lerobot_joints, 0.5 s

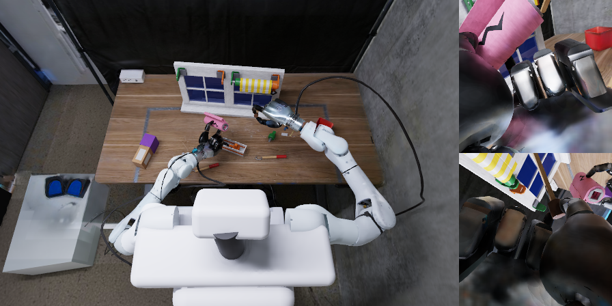R joints -57 -66 -2 -121 -27 24 2, 504 -94 338, 39 57 -73, -61 -43 -66, 16, tips -19 -149 241, -20 -174 242, -5 -142 145, 20 -138 143, 37 -147 131. L joints 67 41 18 -123 -128 5 29, 540 86 214, 80 -37 47, 11 -68 -73, 40, tips -45 142 232, -45 194 230, -20 155 132, 0 156 130, 15 166 116. Camera -180 -10 1308, 46 2 -89, 2 -100 -2
{"right_j1.pos": -57.2, "right_j2.pos": -65.9, "right_j3.pos": -1.9, "right_j4.pos": -120.5, "right_j5.pos": -26.9, "right_j6.pos": 24.4, "right_j7.pos": 2.4, "right_grip.pos": 17, "right_thumb_x.pos": -19.0, "right_thumb_y.pos": -148.6, "right_thumb_z.pos": 241.0, "right_index_x.pos": -19.7, "right_index_y.pos": -174.4, "right_index_z.pos": 242.1, "right_middle_x.pos": -5.1, "right_middle_y.pos": -142.1, "right_middle_z.pos": 144.8, "right_ring_x.pos": 20.5, "right_ring_y.pos": -137.9, "right_ring_z.pos": 143.4, "right_little_x.pos": 36.7, "right_little_y.pos": -147.4, "right_little_z.pos": 131.1, "left_j1.pos": 67.3, "left_j2.pos": 40.5, "left_j3.pos": 18.2, "left_j4.pos": -123.0, "left_j5.pos": -128.0, "left_j6.pos": 5.0, "left_j7.pos": 28.7, "left_grip.pos": 42, "left_thumb_x.pos": -44.6, "left_thumb_y.pos": 142.0, "left_thumb_z.pos": 231.9, "left_index_x.pos": -45.2, "left_index_y.pos": 193.6, "left_index_z.pos": 230.2, "left_middle_x.pos": -19.7, "left_middle_y.pos": 154.6, "left_middle_z.pos": 132.4, "left_ring_x.pos": 0.2, "left_ring_y.pos": 155.6, "left_ring_z.pos": 130.2, "left_little_x.pos": 14.8, "left_little_y.pos": 166.0, "left_little_z.pos": 116.0}

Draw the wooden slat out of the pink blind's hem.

{"right_j1.pos": -48.2, "right_j2.pos": -66.3, "right_j3.pos": -14.0, "right_j4.pos": -112.0, "right_j5.pos": -54.3, "right_j6.pos": 26.6, "right_j7.pos": -0.9, "right_grip.pos": 0, "right_thumb_x.pos": -19.0, "right_thumb_y.pos": -148.5, "right_thumb_z.pos": 241.0, "right_index_x.pos": -19.8, "right_index_y.pos": -174.8, "right_index_z.pos": 242.2, "right_middle_x.pos": -5.1, "right_middle_y.pos": -142.1, "right_middle_z.pos": 144.8, "right_ring_x.pos": 20.5, "right_ring_y.pos": -137.9, "right_ring_z.pos": 143.5, "right_little_x.pos": 36.7, "right_little_y.pos": -147.4, "right_little_z.pos": 131.1, "left_j1.pos": 70.3, "left_j2.pos": 44.4, "left_j3.pos": 16.7, "left_j4.pos": -126.2, "left_j5.pos": -119.1, "left_j6.pos": 2.8, "left_j7.pos": 27.6, "left_grip.pos": 16, "left_thumb_x.pos": -44.4, "left_thumb_y.pos": 141.9, "left_thumb_z.pos": 231.9, "left_index_x.pos": -45.3, "left_index_y.pos": 193.7, "left_index_z.pos": 230.2, "left_middle_x.pos": -19.7, "left_middle_y.pos": 154.6, "left_middle_z.pos": 132.4, "left_ring_x.pos": 0.2, "left_ring_y.pos": 155.6, "left_ring_z.pos": 130.2, "left_little_x.pos": 14.8, "left_little_y.pos": 166.0, "left_little_z.pos": 116.0}
